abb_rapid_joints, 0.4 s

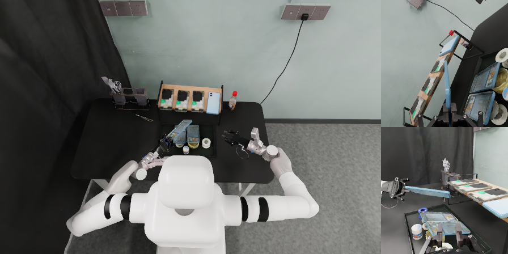R joints 20 63 -42 -83 65 -23 53, 446 -210 191, 43 90 1, 90 -43 0, 22. L joints 10 49 27 -116 20 -1 5, 426 97 171, 79 -60 -8, -41 -44 -80, 4. Camera -173 -7 1263, 53 -1 -85, 1 -100 1
T_ROB_R: MoveAbsJ [20.0,63.0,-42.2,-83.3,64.7,-23.4,52.8], vmax, fine, tool0;
T_ROB_R: g_MoveTo 22.3;
T_ROB_L: MoveAbsJ [9.8,49.1,27.1,-115.7,19.7,-0.8,4.8], vmax, fine, tool0;
T_ROB_L: g_MoveTo 4.4;

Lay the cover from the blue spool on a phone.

T_ROB_R: MoveAbsJ [23.8,59.5,-43.6,-80.8,62.9,-21.3,58.8], vmax, fine, tool0;
T_ROB_R: g_MoveTo 21.9;
T_ROB_L: MoveAbsJ [4.2,51.3,25.4,-108.6,1.5,-16.9,-7.8], vmax, fine, tool0;
T_ROB_L: g_MoveTo 0.0;
